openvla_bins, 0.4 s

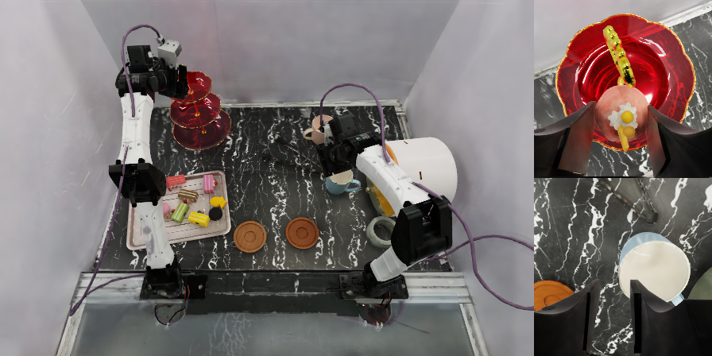R 204 -25 950, -15 8 99, 94 -29 16, 30. L -283 -299 969, 31 -40 86, 93 30 -20, 46. Camera 953, -2 -51 -86

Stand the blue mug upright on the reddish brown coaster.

129 134 137 128 128 128 81 129 130 133 125 127 128 4
